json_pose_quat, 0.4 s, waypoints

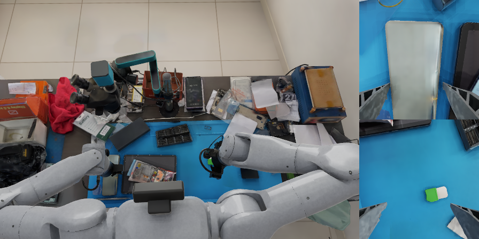R 224 -189 93, 5 21 -98, 97 -26 0, 81. L 219 238 17, -1 0 -100, -2 -100 0, 71. Camera -10 -39 1192, 37 -2 -93, -6 -100 0
{"right": {"position": [0.224, -0.189, 0.093], "rotation": [0.067, -0.788, -0.606, -0.084], "gripper": 0.081}, "left": {"position": [0.219, 0.238, 0.017], "rotation": [0.001, -1.000, 0.010, 0.003], "gripper": 0.071}}

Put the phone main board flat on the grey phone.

{"right": {"position": [0.224, -0.190, 0.094], "gripper": 0.082}, "left": {"position": [0.218, 0.219, 0.066], "rotation": [0.001, -1.000, 0.012, 0.001]}}
